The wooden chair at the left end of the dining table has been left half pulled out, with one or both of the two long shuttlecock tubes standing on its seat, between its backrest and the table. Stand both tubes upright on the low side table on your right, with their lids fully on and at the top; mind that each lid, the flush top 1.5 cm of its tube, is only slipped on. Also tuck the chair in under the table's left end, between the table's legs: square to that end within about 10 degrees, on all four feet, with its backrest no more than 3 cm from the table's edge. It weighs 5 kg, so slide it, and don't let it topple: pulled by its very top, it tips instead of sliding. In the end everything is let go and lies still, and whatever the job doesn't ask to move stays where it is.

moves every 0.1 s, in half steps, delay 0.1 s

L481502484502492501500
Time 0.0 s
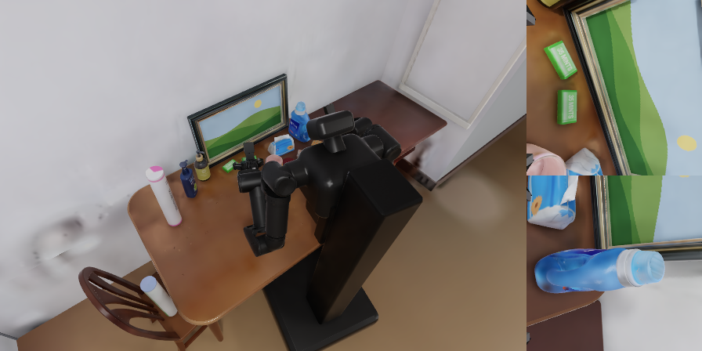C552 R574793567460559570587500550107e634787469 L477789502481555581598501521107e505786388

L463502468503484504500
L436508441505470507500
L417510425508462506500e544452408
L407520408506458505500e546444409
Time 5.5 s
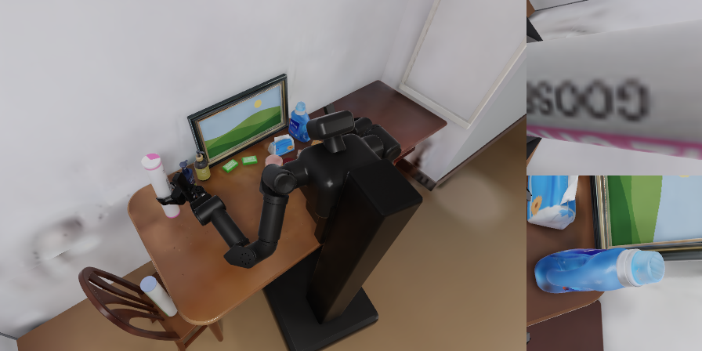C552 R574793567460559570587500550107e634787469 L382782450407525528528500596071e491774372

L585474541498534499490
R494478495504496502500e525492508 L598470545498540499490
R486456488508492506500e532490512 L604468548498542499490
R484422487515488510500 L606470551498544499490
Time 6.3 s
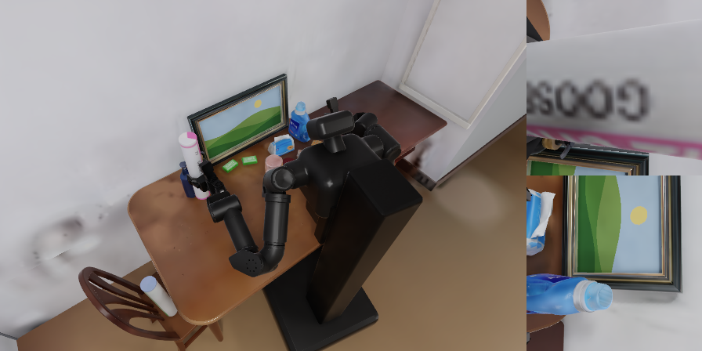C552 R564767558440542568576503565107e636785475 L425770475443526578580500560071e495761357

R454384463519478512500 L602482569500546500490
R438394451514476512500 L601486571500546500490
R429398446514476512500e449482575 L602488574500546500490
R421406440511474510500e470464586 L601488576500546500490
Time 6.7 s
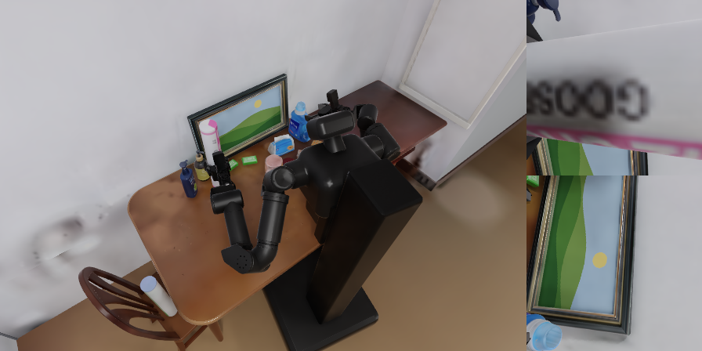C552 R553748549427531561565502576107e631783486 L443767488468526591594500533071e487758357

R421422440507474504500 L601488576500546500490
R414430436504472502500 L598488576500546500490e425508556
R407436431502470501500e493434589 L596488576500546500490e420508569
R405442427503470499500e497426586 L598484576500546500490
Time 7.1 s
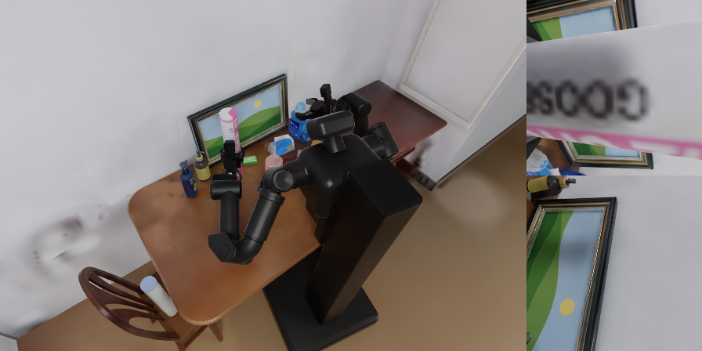C552 R536731535415526547549501587107e623774503 L465764504501526597600500499071e472757366

R407448426504472497500 L598486576500546500490
R413450429503472499500 L588488569500544500490
R417450433502474501500e453434553 L579490565502540501490
R439462451500482500500e474442543 L556492549502528501490e463500573
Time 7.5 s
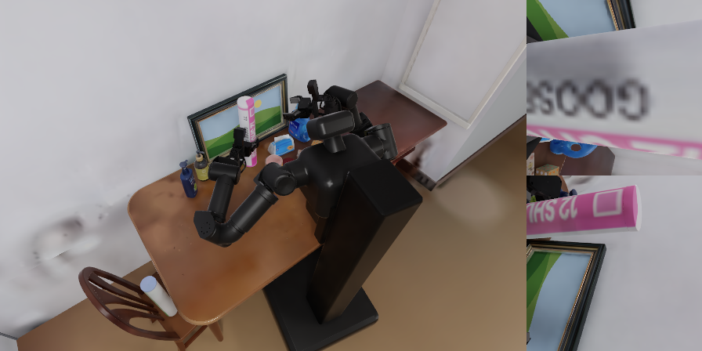C552 R517721520408526529530501595107e617762516 L485762518532526591594499467071e455755383

R462478469504488497500 L539494533500518500490e485510553
R480488486501494498500 L518494518500508500490
R493494492 L504498506
hold
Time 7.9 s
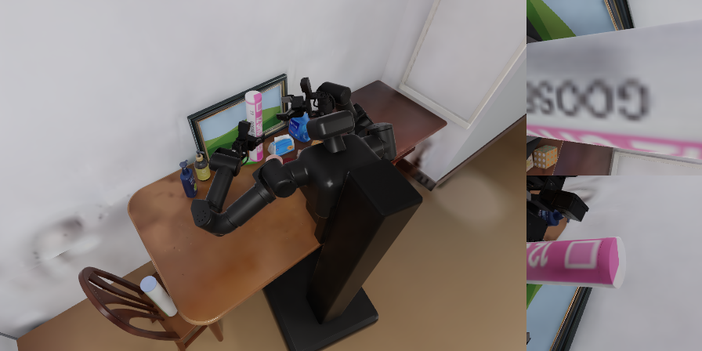C552 R510716514406526522523500597107e613754521 L492760524542526587590500456071e451755393

hold
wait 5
R479506505
R460512509
R439520510
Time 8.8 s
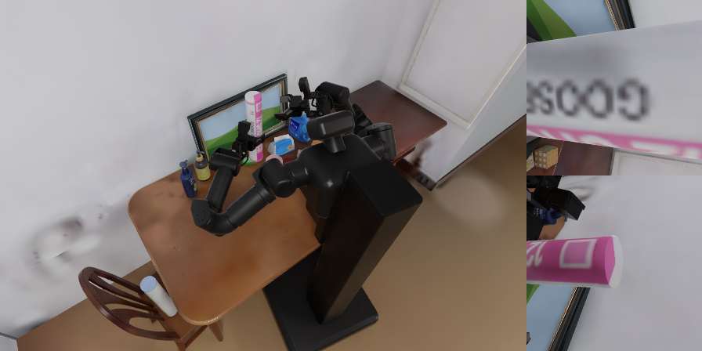C552 R507716515406526522523500597107e611754521 L492761524542526587590500456071e451755393

R424524513e475492501
R419526513e481484506
R424526518
R438520511
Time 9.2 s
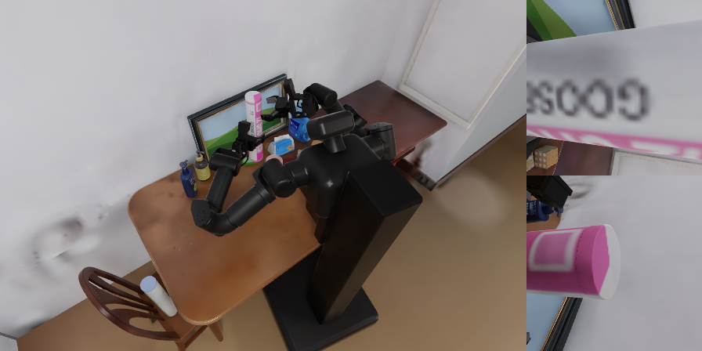C552 R490721519406526522523500597107e604753521 L492761524542526587590500456071e451755393

R454514506
R478506504500500500460e504484511
R494502499500500500460e512486511
R503504504503500499460
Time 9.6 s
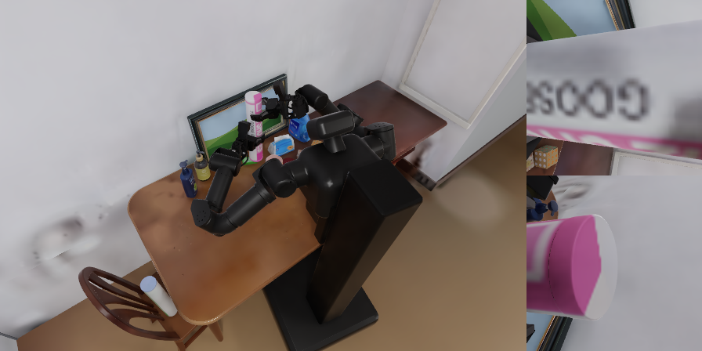C552 R484723520406526522522501597088e601751521 L492761524542526587590500456071e451755393

R501502503502500501460
R501502503500500500460
R501502503500500500460
R502502501500500500460
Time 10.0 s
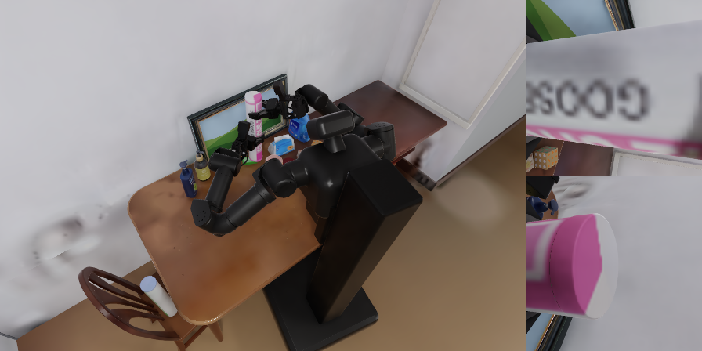C552 R484723520406525521522500597071e601751522 L491761524542526587590500456071e451755393

hold
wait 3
L500498500500500500536
L500498500500500500536
L500498500502500501531
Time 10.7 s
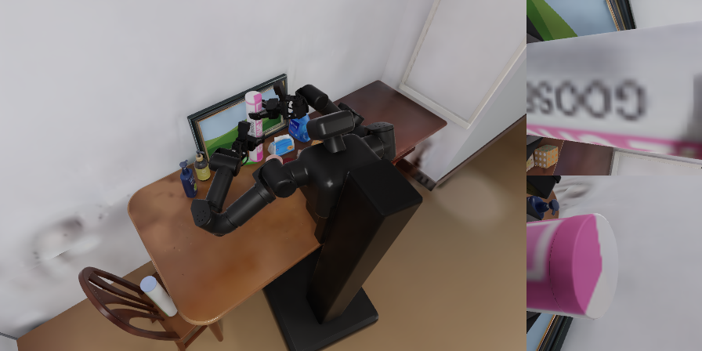C552 R484723520406526522522500597071e602751522 L492761524543526587590499456083e451755393

L500500500500500500513
hold
hold
hold
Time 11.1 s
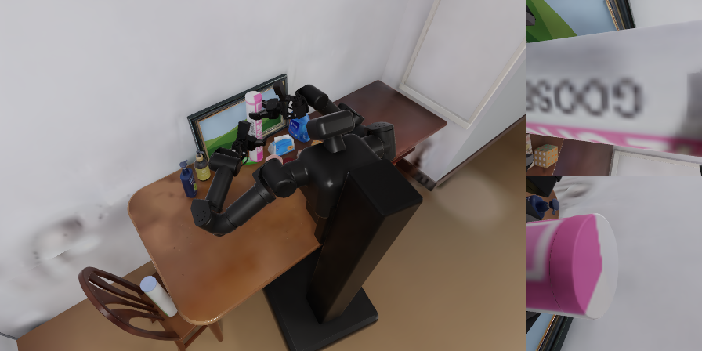C552 R484723520406526522522500597071e602751522 L492761524543526586590500456107e451755392

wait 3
R519498512500506500490 L489494481
R539498524500510500490 L480488461
R571498545500518500490 L465482431
R595498557500524500490e576506505 L452478409500496500500
R606496565502528501490e587506501 L432482400498482499500
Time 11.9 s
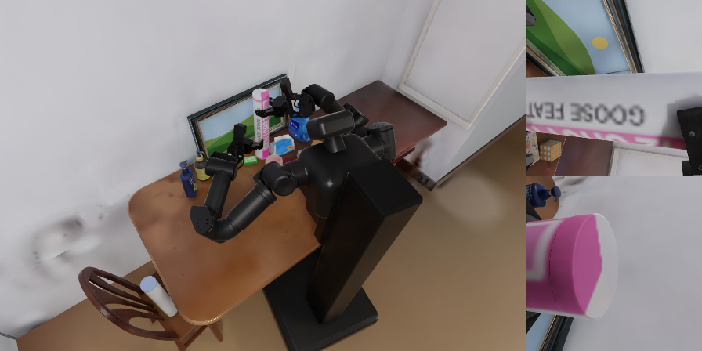C552 R495723526408526530532501595071e609752522 L487757514543526586589500455107e455752382

R612496568502530501490 L416488399496472500500
R614498567500530500490 L404494407494460499500
R614498567500530500490 L396500414492450498500
R616496568500528500490 L395504415492448498500
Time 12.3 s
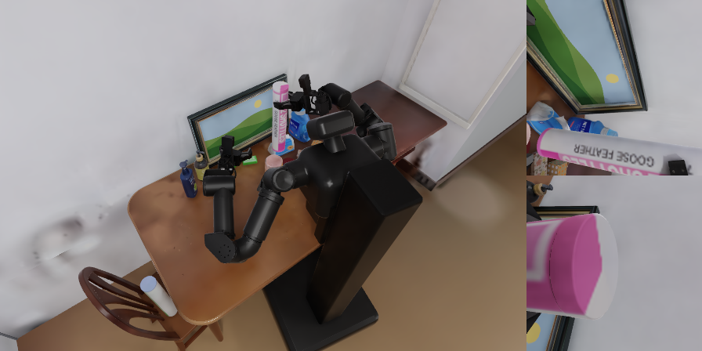C552 R520722541418526551553500585071e629753520 L466755492518529594598497482107e476755361

R616498568500528500490 L394504417491446500500
R617498570500532500490e577502467 L396504418492446498500
R616500568501530498490e572502465 L396502418492446498500e562512484
R615504569501528498490 L395504415492446498500
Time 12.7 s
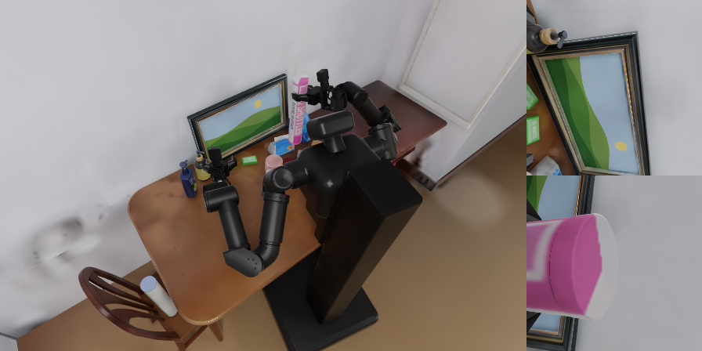C552 R544721555431526567570500572071e646753514 L444757475481535592597495522107e492756354

R615506569500530500490 L397502416494446499500
R614512571500530500490 L400512414494446499500
R612516570500528500490 L406516412494446499500
R613524573498528499490 L413526407495446497500
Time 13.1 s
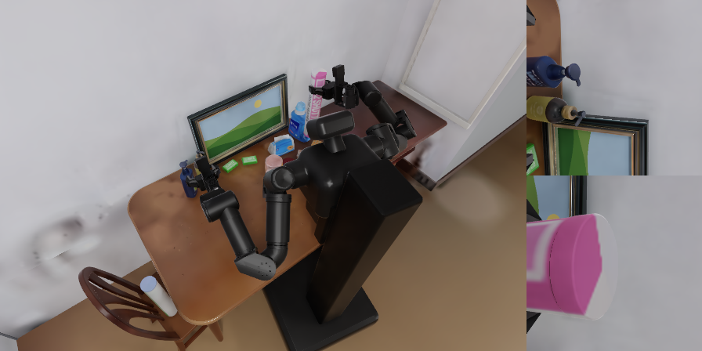C552 R564723568443525578581500558071e658753506 L425758459450539578583497555107e499758354

R611528574498528499490 L418530405495448497500
R609534573498528499490 L425542400496450496500
R606540574498528499490 L432546400497452496500
R603548575498526499490 L444558398497452496500
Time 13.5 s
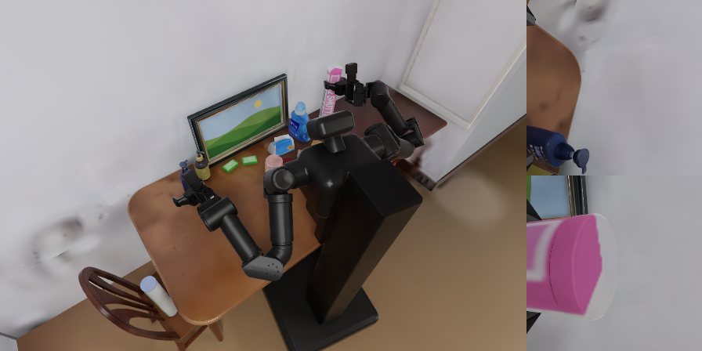C552 R587728583460525588591499541071e665756497 L408765438426543551556499583107e505762355

R597552574497524501490 L454564401499454497500
R593560574497524501490e498526472 L463574401499456497500
R588564574498522499490e493524479 L471578402499460497500e540510509
R582572573497520501490 L483586404502464496500e543500504
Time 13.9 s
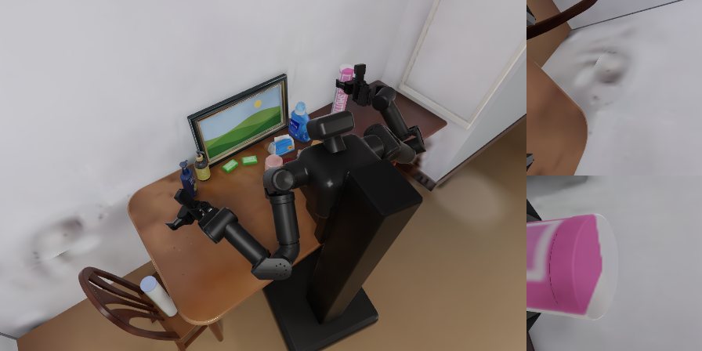C552 R607738599477525594597499524071e666760492 L398778416413544522525500597107e514767360

R578578573499518502490 L491592403500466496500
R572586570497518501490 L495596403500466496500
R572588570496518500490 L494594405501466498500e524506510
R570584574497516501490 L496594406501466498500e511498501
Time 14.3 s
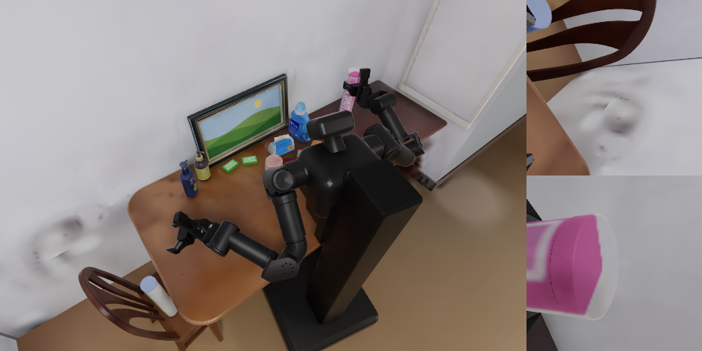C552 R623753615490525596599499511071e664763490 L395795395410544499499500600107e522769362

R570582574499518502490 L498596402499468497500
R564578568497516501490 L498590411499470497500
R558570563498514499490 L499584419502470496500e487512509
R545546548500512500490e467508526 L498560443501480498500e481500497
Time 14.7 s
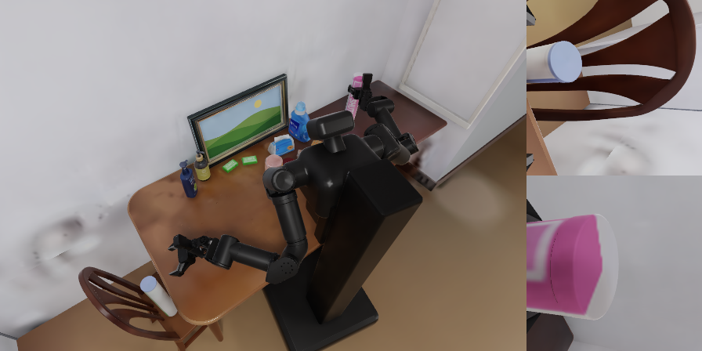C552 R638770629501526597600499499071e659764494 L394813375413544478475500597107e522771364

R528534532499508502490e472506520 L499542462498488499500
R512514517 L500522482500494500500
R504502504 L499508497e494494495
Le494492490
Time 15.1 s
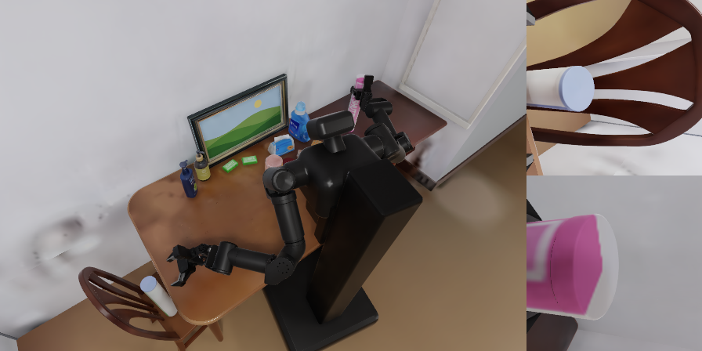C552 R643776635506526596600500494071e655765497 L393820368415545471467499594107e520772365

hold
hold
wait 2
R499516502 L483514494
R498532504 L466528487
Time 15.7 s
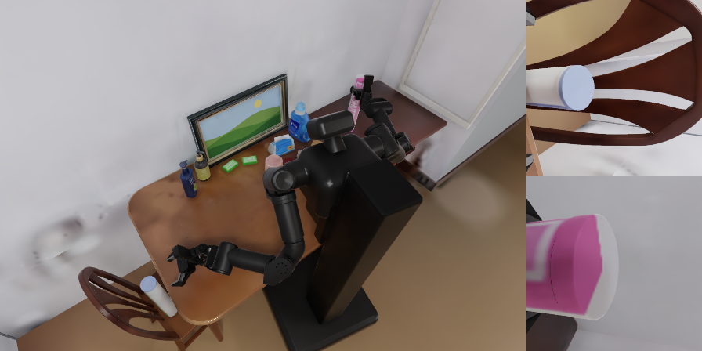C552 R643776635506525597600500494071e655766497 L392821367415545471467500594107e517771364

R499544502 L446540479499498497500e434502498
R501538503500498500490 L434550476e419502501
R502520501 L429554476
R503508499 L434560476
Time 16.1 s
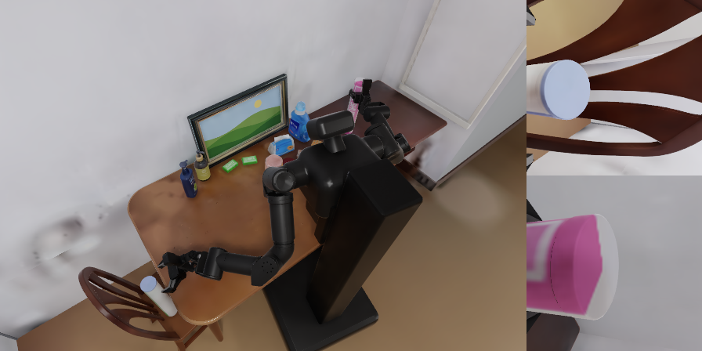C552 R643782636505525597600500495071e653767497 L381829363416545470467500594107e506772365

R502502501500500500537 L445544481
R502502501500500500537 L460532486
R503502499500500500531 L479516494500500500460
R501502498500500500513 L494504499500500500460
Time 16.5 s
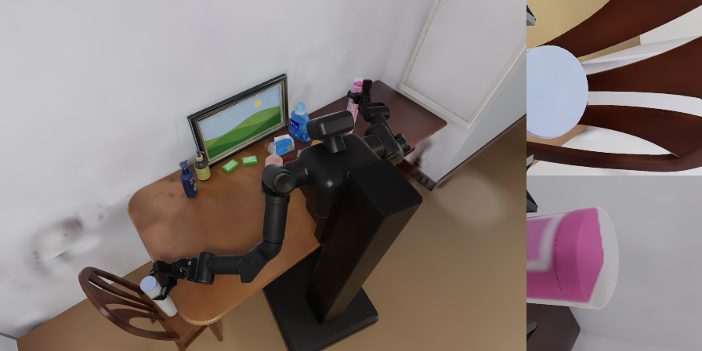C552 R643783636505525597600500495100e653767497 L371837360416546470467500594103e495775371

L500500500500500500460
L500500500500500500460
L499500502500500500460
L499500502500500500460
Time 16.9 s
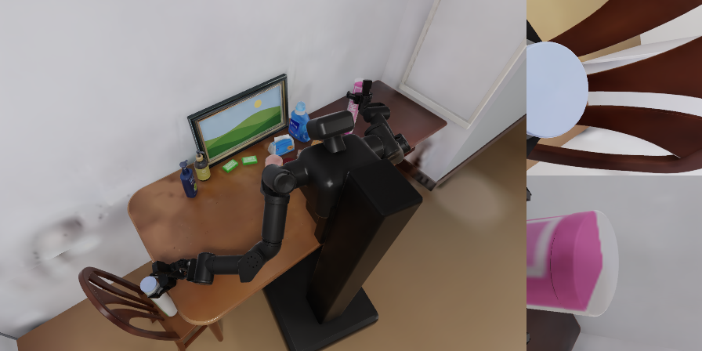C552 R643783635505525597600500495107e653767497 L371838359416546470467500594065e494775371

L499500502500500500460
L499500502500500500460
R499494484
R497490465
R498484436
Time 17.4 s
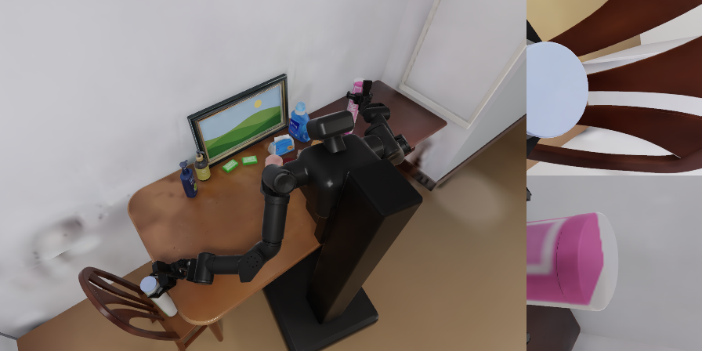C552 R642782633505525597600501495107e655768494 L371838360416546470467501594065e494775371

R499480414
R499478410 L497476496
R497482413 L496454496
R499486435 L491422491
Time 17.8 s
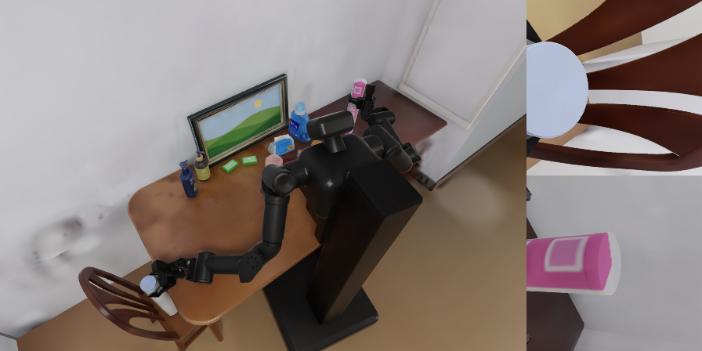C552 R642777617505525597600501495107e662769482 L371835360417546470467500594065e494774369

R498492454 L489408490e508460453
R498498477 L489420490e504464462
R499500493 L493440492
L498470495
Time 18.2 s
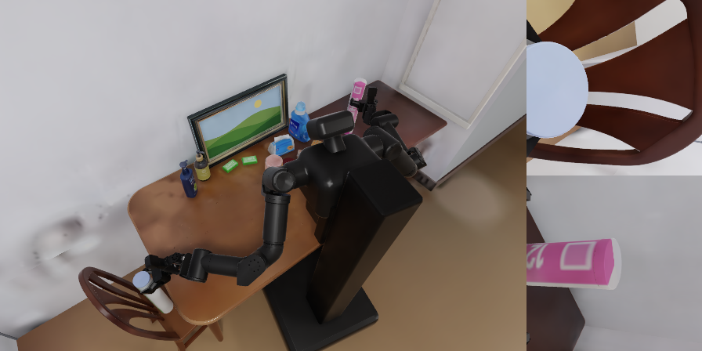C552 R641775609505525597600500495107e665769475 L369820359416546470467500594065e495768362

L498486495
hold
hold
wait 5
L500478500500502500490
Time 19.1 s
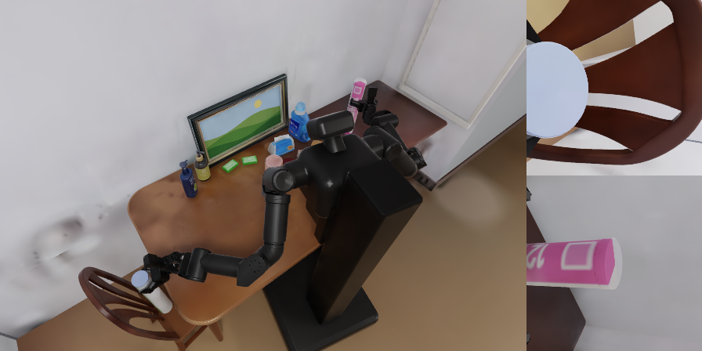C552 R641776609505525597600500495107e665769475 L369818358416546470467500594065e496766361

L499454502500506500490
L498416499499510502490
L499392497499512502490
L497370496499514502490
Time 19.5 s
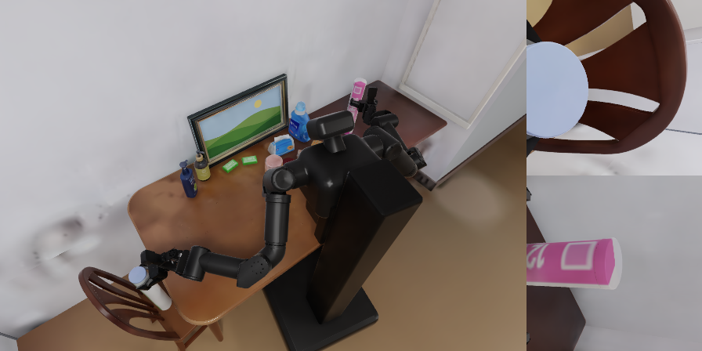C552 R641776609505525597600500495107e665769475 L368803359415546476473500596065e497759355

L499366497499514502490
L496360498498516504490
L497362501498518504490
L496360498498518504490
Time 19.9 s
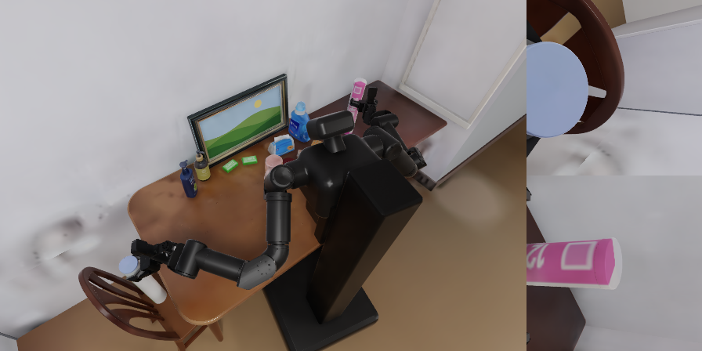C552 R641776609505525597600500495107e665769475 L369780359413546485483499599065e499748348

L499362497499520502490e497440479
L499360497496522503490e494438481
L496358498498520504490
L501364507499524502490
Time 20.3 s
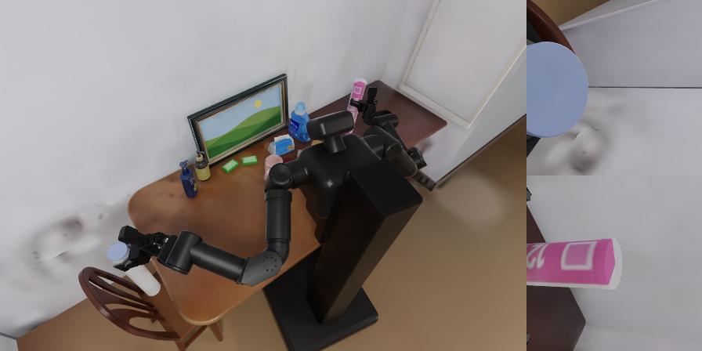C552 R641776609505525597600500495107e665769475 L369752361411546500499499600065e498734343

L507366517499528502490
L519382543496534503490
L527394567496542503490
L536428592499544502490
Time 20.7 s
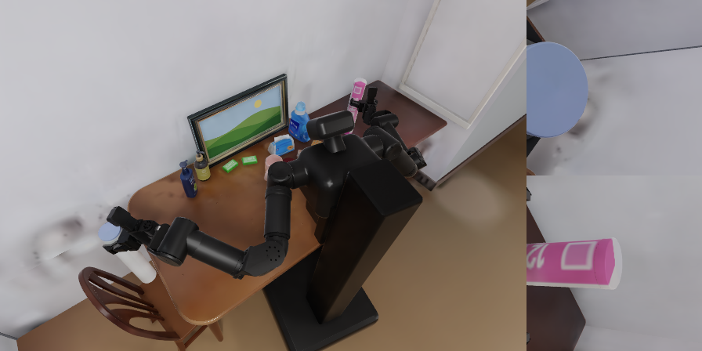C552 R641776609505525597600500495107e665769475 L372727369414545522524499597065e497719341

L541450606499544502490
R484494487498496499500 L549478616498544499490
R466488474498490499500 L548488618497544501490e485506504
R441474457500482500500 L549494621500544500490e478512504
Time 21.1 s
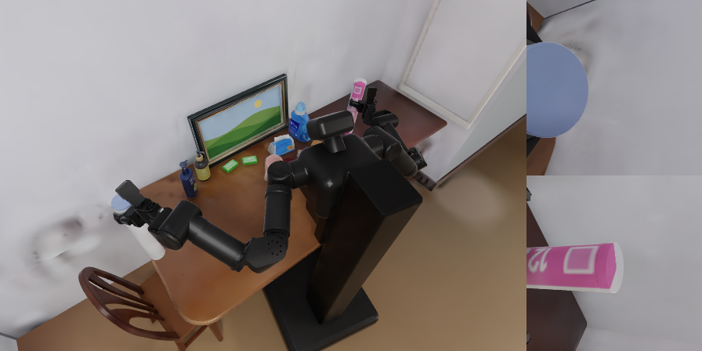C552 R639775607503526597600500497107e666769474 L381718392425545549554500584065e496713341

R423468443498476499500 L548490623502544501490
R410462434499472497500 L551492620500542500490
R405460430499470497500 L555494617500542500490
R405460427499470497500 L559492617499540502490
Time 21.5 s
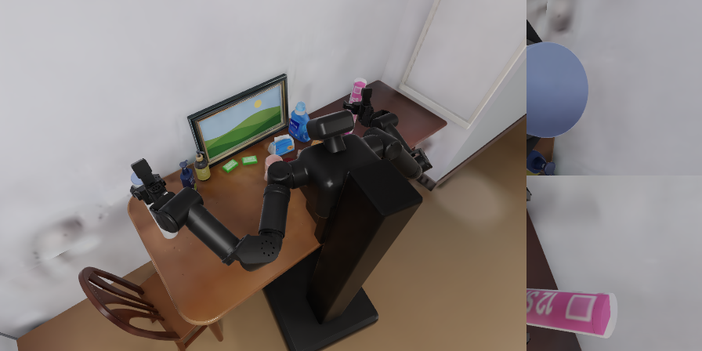C552 R622769595486527595599500515107e669767469 L392717418445545570578499562065e490714343

R405460427499470497500e505496489 L563494615499538502490
R403460426498470499500e502500496 L570494614500540500490e455510518
R404458429500470500500 L572494610500538500490e449510521
R404458429501470498500 L576490608502536501490
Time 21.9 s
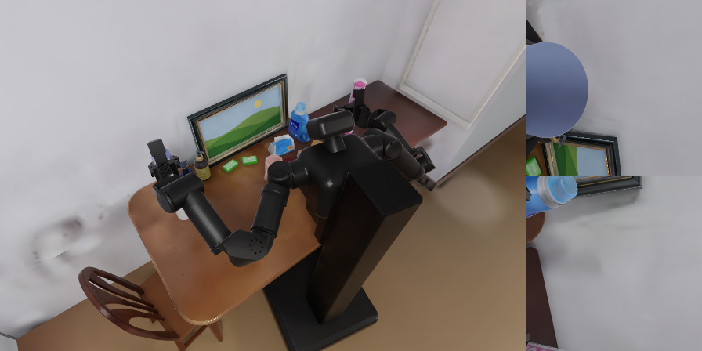C552 R602761580465529589593500536107e671766467 L406716442467546582593499537065e482714346

R402460428501470498500 L580492603502534501490
R399462429500470500500 L584492601502532501490
R399466429500470500500 L586492600500532500490
R399466429501470498500e482502549 L588494596500530500490
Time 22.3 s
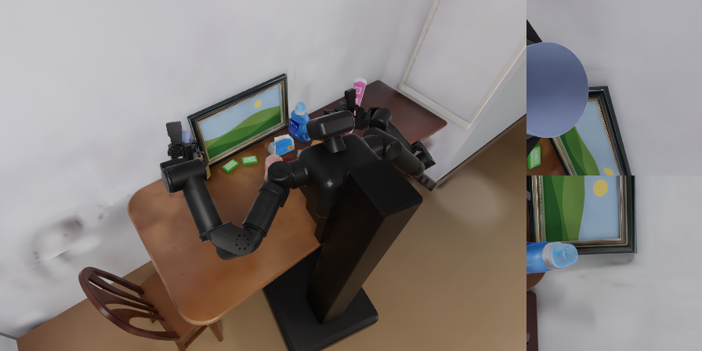C552 R582754564447530579583500555107e671765472 L423714463488545589599499514065e472714351

R397468428501468498500e476504557 L590494593499528502490e438502547
R395464429504468502500 L596494589499526502490e435504553
R397470430504468502500 L601490589502526501490
R396476427502468501500 L601492584502526501490
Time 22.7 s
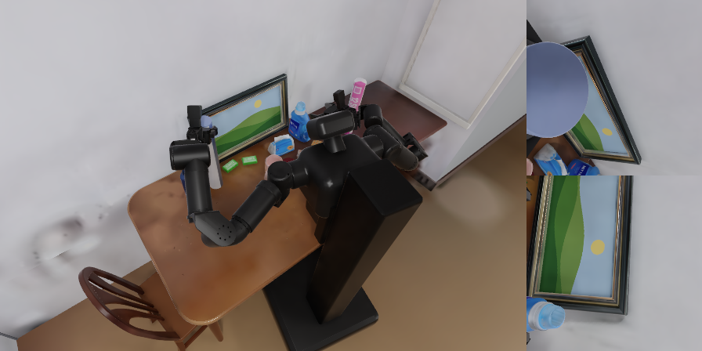C552 R560748549431530566569501572107e665765484 L442713483506545589600500494065e459713361

R396476427502468501500 L602494583500524500490
R391478427503468504500 L602494583500524500490
R392480430503468504500 L602496583500524500490
R391484427501468503500 L604496582500524500490
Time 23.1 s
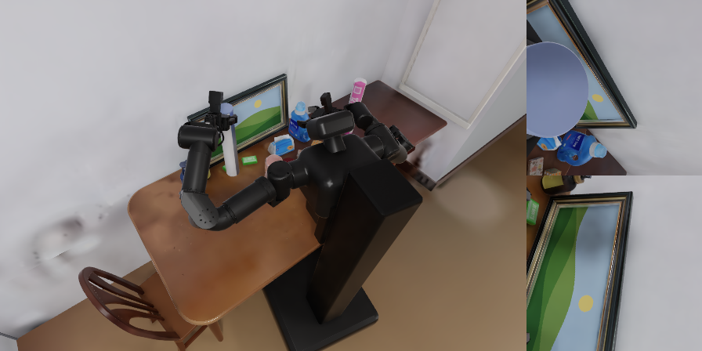C552 R536744532416529546548501588107e651767498 L466712503522545586597500475065e446711381

R393484428503468504500 L603494581500524500490
R402486433504470502500 L594492576501522498490
R411488437502474501500 L587492571501520498490
R435490456501480503500 L563496552500514500490
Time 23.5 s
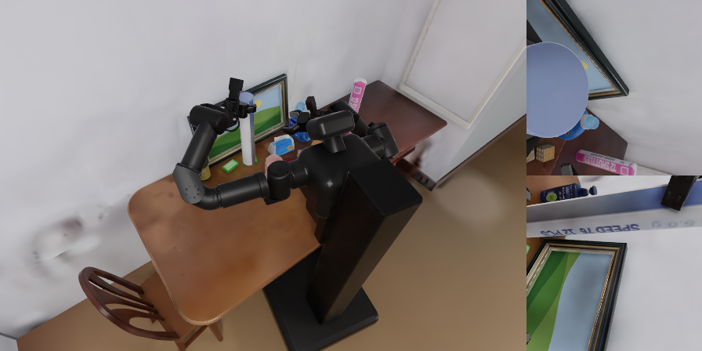C552 R518742520408527530531500595107e636769506 L484711517534545583592500462065e438711401

R455494470500486500500 L545498536498510499490
R479498489e471504503 L518496518e499488520
R491498495e486506497 L504498504e501488498
L496496500
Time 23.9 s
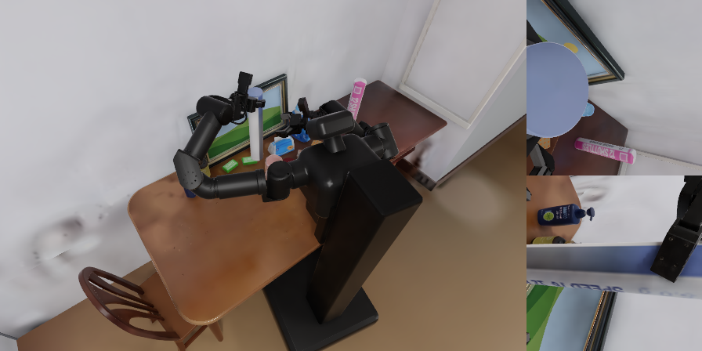C552 R510740514406527522523500597107e626769508 L491711523539546580590500456065e436711413

hold
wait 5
R480506503
R461510510
R437516509
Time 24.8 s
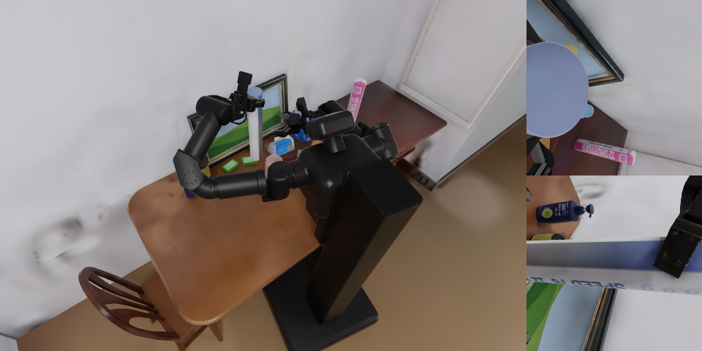C552 R506742516406527523523500597107e623770508 L491711523539546580590500456065e437710412

R423518515499498502500
R419522510
R419524513
R436518508
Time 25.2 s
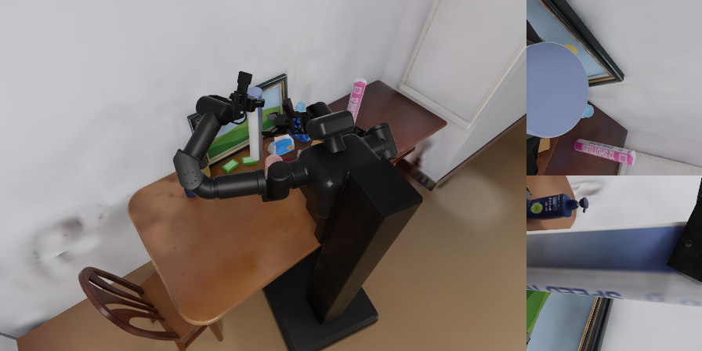C552 R492745519406526522523500597107e615769509 L491711523539546580590500456065e437710412

R453512505
R477504502501500503460
R494500499501500503460e504494506
R499502497500500500460e507492508
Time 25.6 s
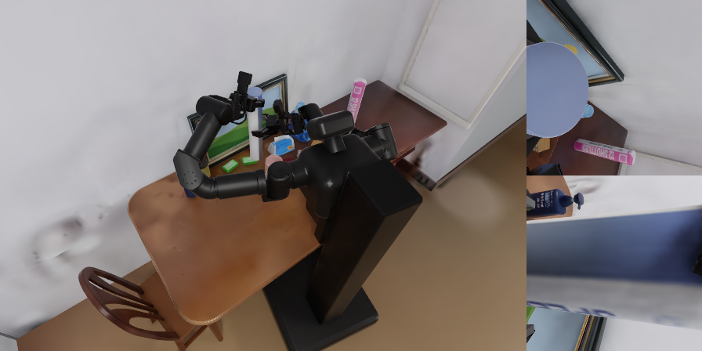C552 R484747520406525522523500597088e609769510 L491711523539546580590500456065e437710412

R500502500501500498460
R502500501500500500460
R502500501500500500460
R502500501500500500460
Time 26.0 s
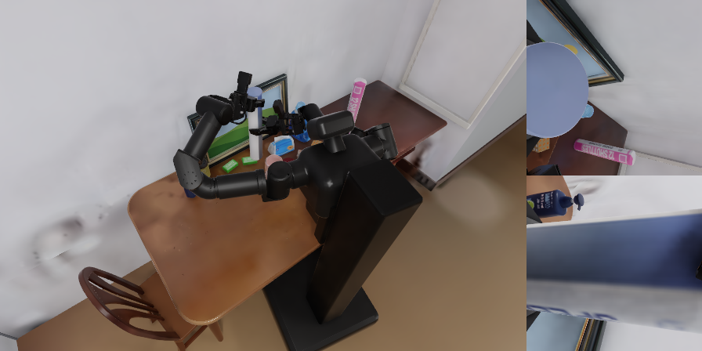C552 R484747520406525522523500597066e609768510 L491711523539546580590499456065e437710412

hold
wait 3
L500500500500500500540
L500500500500500500540
L500502500500500500537
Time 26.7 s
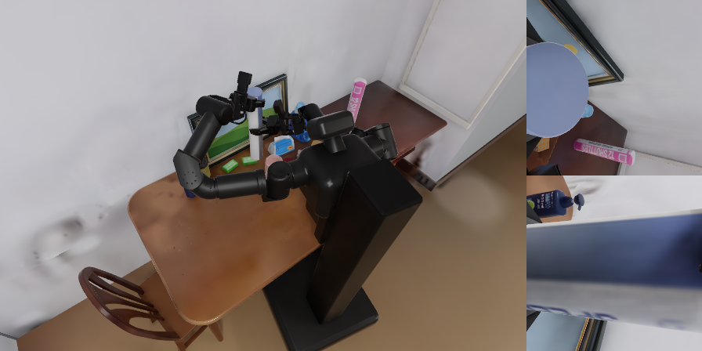C552 R484747520406525522523500597066e610768511 L491711523539545580590499456079e437710412

L500500500500500500518
hold
hold
hold
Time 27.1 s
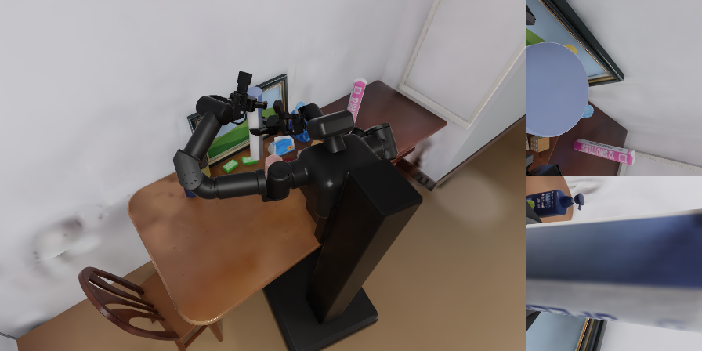C552 R485747520406526522523500597066e611768510 L491711523539545580590499456107e437710411

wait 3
R517500511500504500490 L489490481
R537500521500510500490 L480478463
R569502541500518500490 L464462435
R590502552500522500490 L453454411502498501500
R604502564501526498490 L430470404504480502500
